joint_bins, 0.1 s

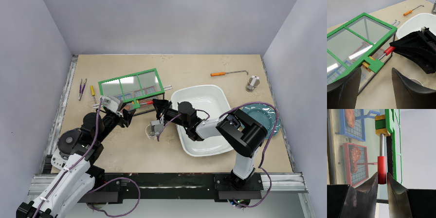R joints 45 106 40 57 -19 -80, 330 60 138, 43 89 -15, 26 3 96, 14. L joints -22 40 21 12 13 1, 269 161 212, 83 -55 -11, -56 -83 0, 50. Camera -150 22 976, 47 0 -88, -1 -100 0

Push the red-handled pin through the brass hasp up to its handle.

128 129 128 130 128 129 0 128 128 128 128 128 128 145
